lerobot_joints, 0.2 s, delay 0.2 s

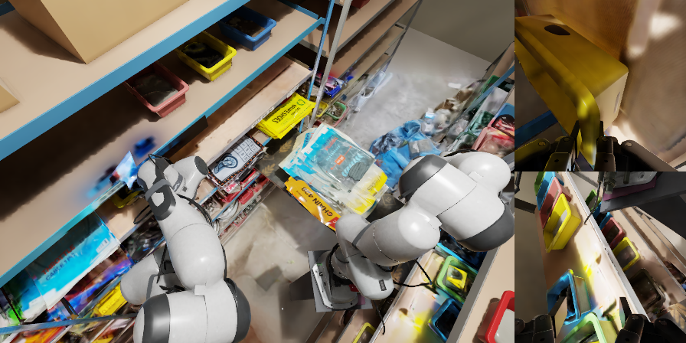R joints -80 4 24 -139 -32 98 -132, 56 -631 200, -74 20 -64, 67 15 -73, 60. L joints 34 -50 -43 -171 34 127 7, 287 476 303, 0 85 -53, -46 -48 -75, 19. Camera -118 21 1198, 46 -2 -89, -6 -100 -1
{"right_j1.pos": -79.9, "right_j2.pos": 4.2, "right_j3.pos": 23.6, "right_j4.pos": -139.0, "right_j5.pos": -32.4, "right_j6.pos": 98.5, "right_j7.pos": -132.2, "right_grip.pos": 68, "left_j1.pos": 33.9, "left_j2.pos": -50.2, "left_j3.pos": -43.3, "left_j4.pos": -171.2, "left_j5.pos": 33.6, "left_j6.pos": 127.4, "left_j7.pos": 7.1, "left_grip.pos": 22}

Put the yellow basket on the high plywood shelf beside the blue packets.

{"right_j1.pos": -79.9, "right_j2.pos": 4.1, "right_j3.pos": 23.6, "right_j4.pos": -139.2, "right_j5.pos": -32.6, "right_j6.pos": 98.7, "right_j7.pos": -132.4, "right_grip.pos": 68, "left_j1.pos": 35.8, "left_j2.pos": -48.0, "left_j3.pos": -44.8, "left_j4.pos": -170.7, "left_j5.pos": 36.6, "left_j6.pos": 128.4, "left_j7.pos": 4.4, "left_grip.pos": 0}
